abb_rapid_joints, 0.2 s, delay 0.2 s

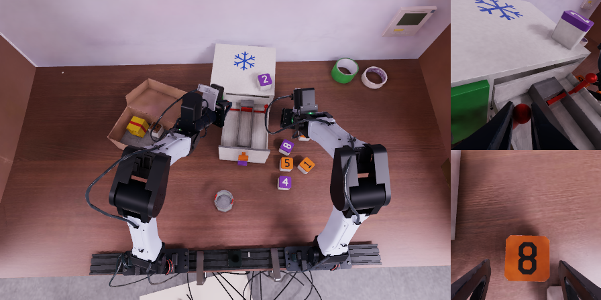R joints 4 114 72 -17 7 11, 474 -228 45, 51 -8 -85, -14 -99 1, 66. L joints -18 117 65 28 26 -8, 496 17 121, 65 -67 -36, -59 -74 32, 17. Camera 29 34 894, 36 -1 -93, -2 -100 0
T_ROB_R: MoveAbsJ [4.0,114.5,71.9,-16.7,6.9,10.7], vmax, fine, tool0;
T_ROB_R: g_MoveTo 65.6;
T_ROB_L: MoveAbsJ [-18.1,116.9,64.8,28.1,26.3,-8.5], vmax, fine, tool0;
T_ROB_L: g_MoveTo 16.7;

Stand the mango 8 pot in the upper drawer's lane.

T_ROB_R: MoveAbsJ [3.5,116.7,73.6,-14.9,7.0,10.9], vmax, fine, tool0;
T_ROB_R: g_MoveTo 66.5;
T_ROB_L: g_MoveTo 0.0;
